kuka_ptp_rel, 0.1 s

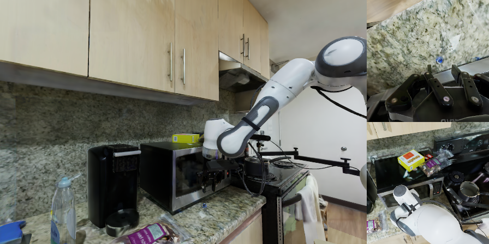R joints -59 11 46 -129 -23 145 48, 556 -151 53, 13 -13 -98, 69 72 0, 46. Camera 327 539 353, 47 -88 4, -88 -47 0

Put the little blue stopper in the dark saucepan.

PTP_REL {A1 0.50, A2 1.00, A3 -0.54, A4 0.08, A5 -1.09, A6 0.50, A7 0.83}
GRIP(46.4)
